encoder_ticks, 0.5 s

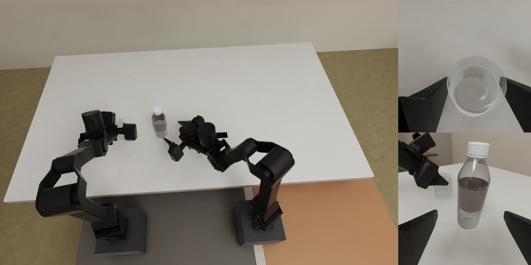R joints 37 101 30 56 -15 -3, 323 45 101, 60 76 -24, 78 -62 0, 86. L joints 8 88 36 10 11 9, 386 271 64, 75 -8 -65, -11 -99 0, 61. Camera -133 -32 856, 51 -2 -86, -7 -100 -1
2465,3196,2392,2685,1880,2008,86,2139,3045,2458,2162,2173,2151,61

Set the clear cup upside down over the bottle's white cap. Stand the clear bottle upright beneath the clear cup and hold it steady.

2466,3196,2392,2684,1882,2008,86,2139,3047,2456,2167,2173,2151,76
